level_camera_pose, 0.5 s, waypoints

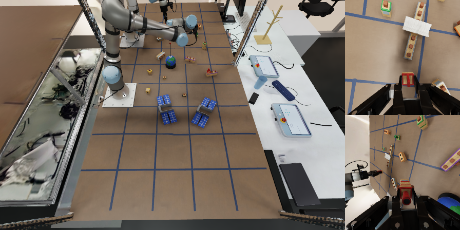R 61 754 1215, -18 71 68, 19 70 -68, 31. L -74 902 1674, 14 98 -10, 15 -13 -98, 30. Camera 991, -1 87 49, 100 1 0
R515689554482571568519570432031 L481725668514598490515487402030

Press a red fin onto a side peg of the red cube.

R515689554482571568519570431000 L508708624527589463446482418000
